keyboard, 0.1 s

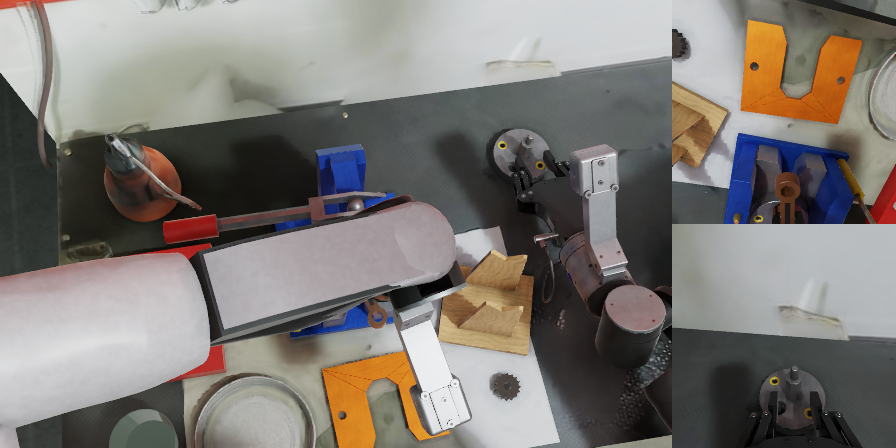R 255 869 420, -21 37 90, 97 0 23, 30. L 31 805 244, -9 97 22, -92 0 -39, 13. Camera 918, 0 93 36, 100 0 0

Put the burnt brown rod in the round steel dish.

L> a6 r2 s19 k1 q2 x12
